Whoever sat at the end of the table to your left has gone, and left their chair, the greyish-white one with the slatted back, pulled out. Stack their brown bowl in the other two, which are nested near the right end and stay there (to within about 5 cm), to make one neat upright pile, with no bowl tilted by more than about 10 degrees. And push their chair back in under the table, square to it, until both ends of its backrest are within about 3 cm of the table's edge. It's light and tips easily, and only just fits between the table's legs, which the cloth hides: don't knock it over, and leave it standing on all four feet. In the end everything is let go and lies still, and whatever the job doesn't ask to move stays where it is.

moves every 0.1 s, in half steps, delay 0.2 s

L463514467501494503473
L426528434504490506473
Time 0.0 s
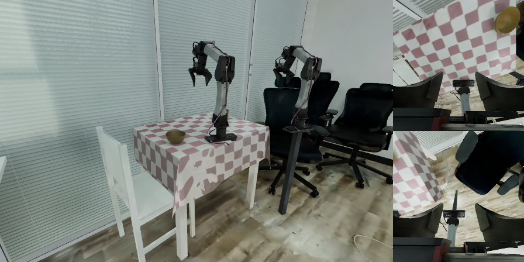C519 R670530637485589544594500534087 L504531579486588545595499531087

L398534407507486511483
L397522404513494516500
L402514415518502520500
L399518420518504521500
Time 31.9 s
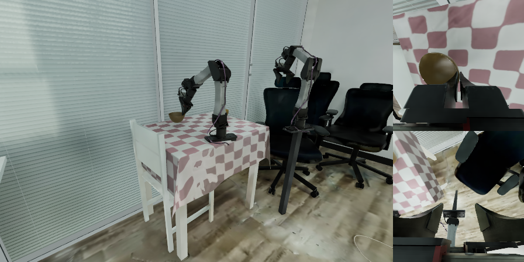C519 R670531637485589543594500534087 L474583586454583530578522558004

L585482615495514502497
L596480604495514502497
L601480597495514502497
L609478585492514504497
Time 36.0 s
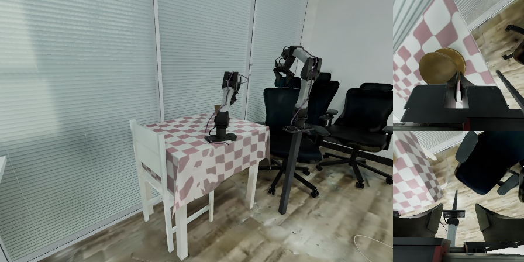C519 R670531637485589543594500534087 L564583644471584545596527512004

L506516513507500498497
L504514512
L503510510
L504508508
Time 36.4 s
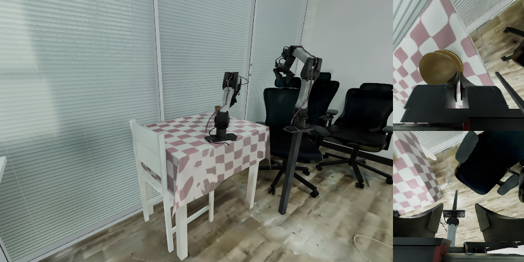C519 R670531637485589543594500534087 L565586645471583547596526513004

L504508508
L502508507
L502506505
L501504503
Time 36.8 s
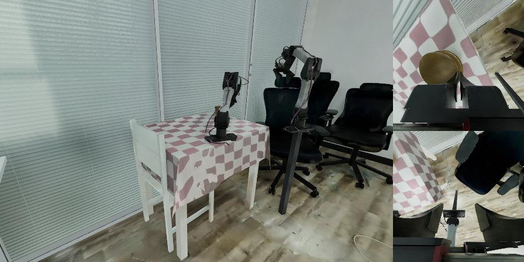C519 R670531637485589543594500534087 L565586645471583548596526513004

L501502503
hold
hold
hold
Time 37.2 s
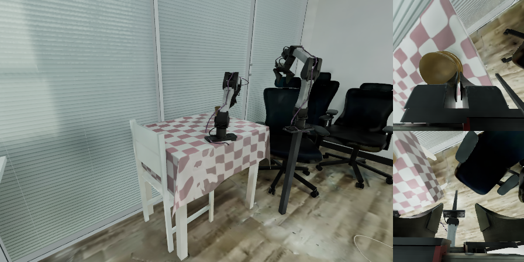C519 R670531637485589543594500534087 L565587646470582548595526513004

L503500499499500497527
L504498500499500497527
L509488493500502496522
L518482485496504492500
L528456470496504492500
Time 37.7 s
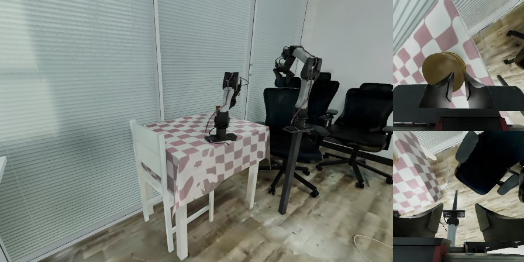C519 R670531637485589543594500534087 L564586646467581549595529515028

L536432454496504492500
L546400434497502490500
L553368421499502491500
L539374435501502492500
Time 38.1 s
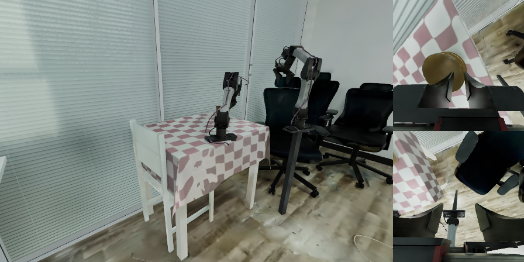C519 R670531637485589543594500534087 L565586645468582548595529514029

L514394456505500493500
L491426467
L484446473
L484454475
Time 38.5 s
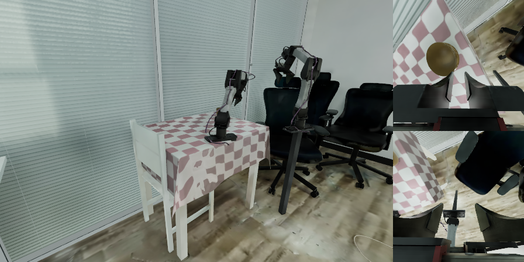C519 R670531637485589543594500534087 L574576639472582550596526512029

L486452475
L488454481
L490464486
L493480495
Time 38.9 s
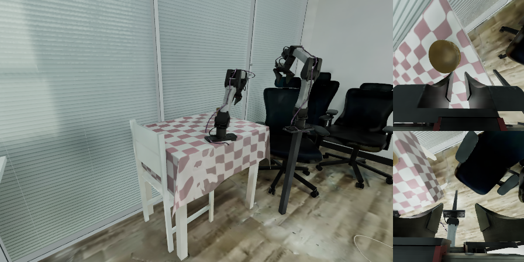C519 R670531637485589543594500534087 L573573637472582549596526512029

L496494500
L499502504
L501504503
L503504503
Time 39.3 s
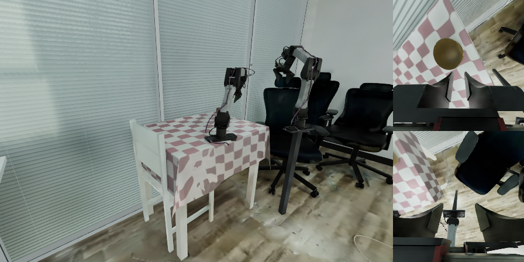C519 R670531637485589543594500534087 L572569635472583549596525513029

L503506503
L503506503
L503506503
L502506501
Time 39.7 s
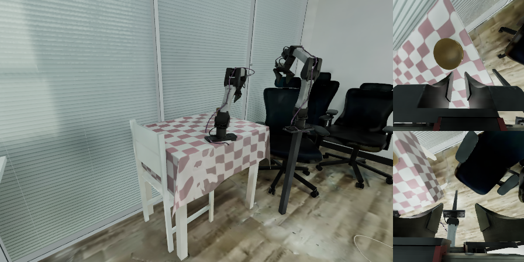C519 R670531637485589543594500534087 L572569635472583549596525513029

L502506501
L502506501
L502506501
L502506501
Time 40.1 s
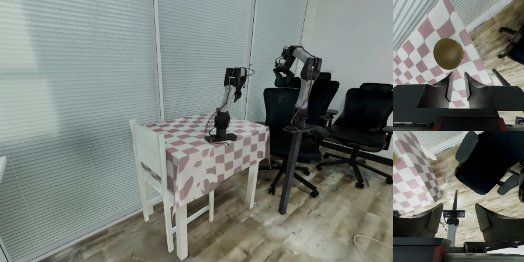C519 R670531637485589543594500534087 L572569635472583549596525513029

L502506501
L502506501
L502506501
L502506501
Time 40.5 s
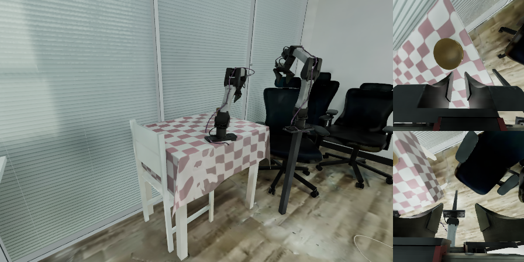C519 R670531637485589543594500534087 L572569635472583549596525513029

L502504501
L502504501
L499506502
L499506502
done
